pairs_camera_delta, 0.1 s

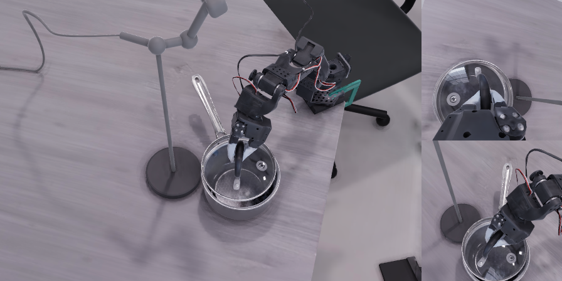R 40 28 963, -35 80 48, -94 -32 -15, 5. Camera 990, 0 -51 -86

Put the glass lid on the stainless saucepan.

position x=+2 y=+2 z=+2 rotation rx=-0.2 ry=-0.1 rz=+0.0 grip=-5
